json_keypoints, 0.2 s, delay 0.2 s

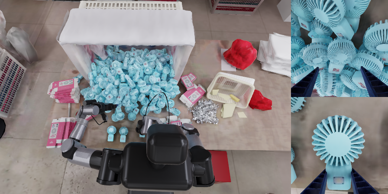R 240 76 61, 8 13 -99, -3 -99 -14, 43. L 448 326 152, 42 -40 -82, 18 92 -35, 83. Camera -8 58 1348, 41 0 -91, 2 -100 1
{"right": {"points": [230.2, 60.3, 179.4, 241.2, 107.5, 65.2, 239.4, 45.3, 56.6]}, "left": {"points": [397.4, 373.8, 250.3, 457.3, 373.8, 134.2, 439.0, 278.8, 170.8]}}

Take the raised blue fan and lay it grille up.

{"right": {"points": [228.5, 61.1, 161.7, 238.8, 87.1, 44.5, 238.2, 67.3, 41.8]}, "left": {"points": [403.0, 372.6, 240.3, 463.2, 373.3, 124.2, 444.5, 277.5, 160.8]}}
